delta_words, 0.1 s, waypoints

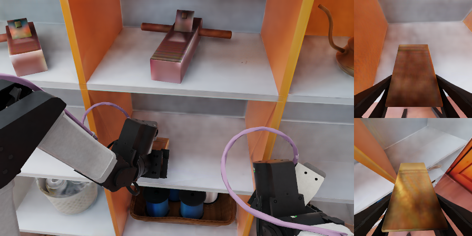R 228 523 377, 40 60 69, 78 16 -60, 66. L -75 561 536, 15 63 77, 98 -2 -17, 76. Camera 617, 0 62 78, 100 0 0

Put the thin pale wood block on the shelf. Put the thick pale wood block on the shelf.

R right 5 up 7 near 10 cw 6 tipright 2 close 42 L left 1 up 1 away 55 tipaway 2 ccw 2 close 42
